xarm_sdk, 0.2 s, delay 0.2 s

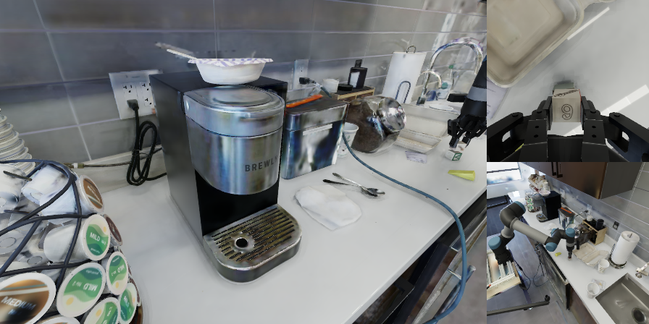R 555 -462 65, 0 0 -100, -58 -81 0, 28. Camera 349 619 411, 72 -49 -48, -56 -83 0
arm.set_servo_cartesian([555.4, -461.8, 64.8, -179.8, -0.2, -35.7])
arm.set_gripper_position(282)

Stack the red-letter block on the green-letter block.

arm.set_servo_cartesian([555.4, -462.0, 61.0, -179.8, 0.1, -35.6])
arm.set_gripper_position(0)
